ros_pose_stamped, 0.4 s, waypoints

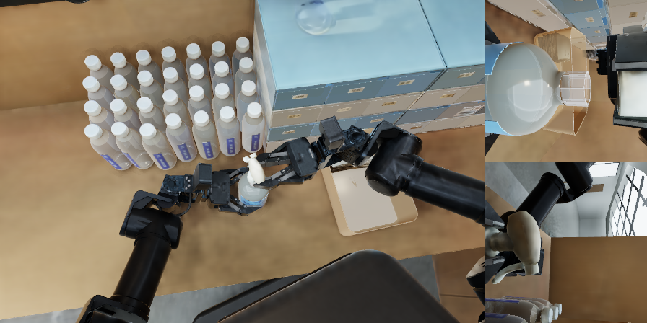R 343 -92 188, 12 99 -6, 99 -12 -1, 30. L 340 -98 54, -38 -90 -22, -92 39 1, 73. Camera 165 22 844, 31 -14 -94, -42 -91 0
right_pose: {position: {x: 0.3426, y: -0.0919, z: 0.1879}, orientation: {x: -0.548, y: -0.481, z: -0.509, w: 0.457}}
right_gripper: {position: 0.0303}
left_pose: {position: {x: 0.3396, y: -0.0981, z: 0.0535}, orientation: {x: 0.435, y: -0.650, z: 0.343, w: 0.520}}
left_gripper: {position: 0.0728}

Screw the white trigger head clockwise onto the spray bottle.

right_pose: {position: {x: 0.3444, y: -0.0927, z: 0.1759}, orientation: {x: -0.545, y: -0.482, z: -0.510, w: 0.459}}
right_gripper: {position: 0.0000}
left_pose: {position: {x: 0.3399, y: -0.0977, z: 0.0539}, orientation: {x: 0.436, y: -0.650, z: 0.343, w: 0.519}}
left_gripper: {position: 0.0663}
